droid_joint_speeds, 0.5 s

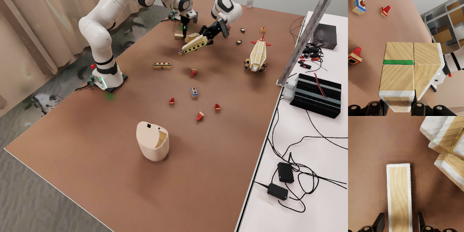R joints 67 53 13 -77 -11 128 58, 166 191 25, -2 0 -100, 40 -92 0, 49. L joints -7 47 -40 -101 -60 132 61, 407 -70 163, -42 -84 -35, -50 -11 86, 32. Camera 861 -1146 848, -33 52 -78, 87 50 -3

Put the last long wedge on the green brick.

[0.00, 0.02, 0.00, 0.00, 0.00, 0.02, 0.00, 0.44, 0.00, 0.00, 0.00, 0.00, 0.00, 0.00, 0.00, 1.00]
